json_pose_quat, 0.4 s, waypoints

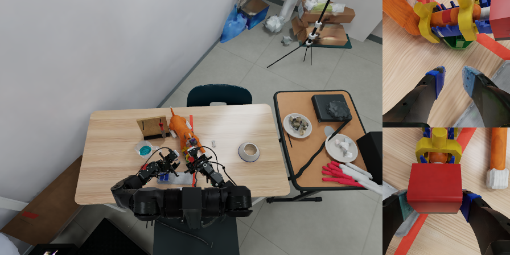R 277 -12 71, 44 25 -86, 49 -87 0, 46. L 290 80 58, 44 -56 -70, -79 -61 -1, 19. Camera -122 -6 1276, 46 1 -89, -2 -100 -1
{"right": {"position": [0.277, -0.012, 0.071], "rotation": [0.068, -0.933, -0.246, -0.255], "gripper": 0.046}, "left": {"position": [0.290, 0.080, 0.058], "rotation": [0.165, 0.826, -0.410, 0.349], "gripper": 0.019}}

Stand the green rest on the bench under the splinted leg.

{"right": {"position": [0.274, -0.012, 0.065], "rotation": [0.079, -0.919, -0.247, -0.297], "gripper": 0.000}, "left": {"position": [0.281, 0.101, 0.068], "rotation": [0.170, 0.826, -0.408, 0.349]}}
